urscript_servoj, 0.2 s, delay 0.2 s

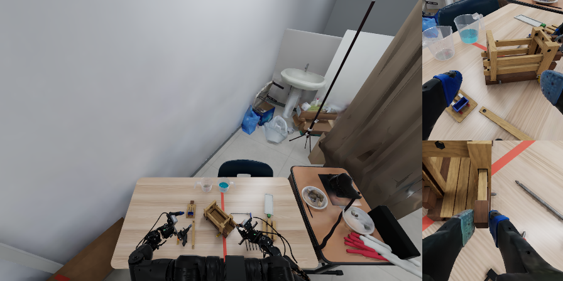R joints 2 38 -38 81 24 17 -1, 289 -85 81, 59 61 -53, 73 -69 1, 13. L joints -17 -71 59 70 -34 -35 -51, 283 218 187, 60 -78 -20, -79 -61 -1, 79. Camera -109 75 1221, 70 2 -71, 3 -100 1
servoj([0.0416, 0.6666, -0.6571, 1.4104, 0.4208, 0.3020, -0.0125]) # right
rq_move(220) # right
servoj([-0.2919, -1.2405, 1.0365, 1.2191, -0.5960, -0.6091, -0.8869]) # left
rq_move(39) # left

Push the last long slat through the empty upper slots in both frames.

servoj([0.0497, 0.6576, -0.6573, 1.4175, 0.4230, 0.2965, -0.0385]) # right
rq_move(255) # right
rq_move(36) # left
